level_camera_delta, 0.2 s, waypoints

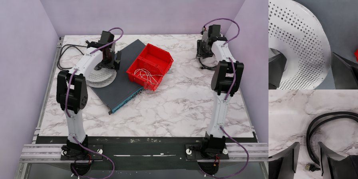R 410 914 736, -1 85 53, 100 1 0, 39. L -146 853 602, 4 91 41, 99 2 -12, 85. Camera 948, 0 88 48, 100 0 0

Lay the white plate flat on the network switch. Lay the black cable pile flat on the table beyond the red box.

R495515492496499501503 L499501495494501499502
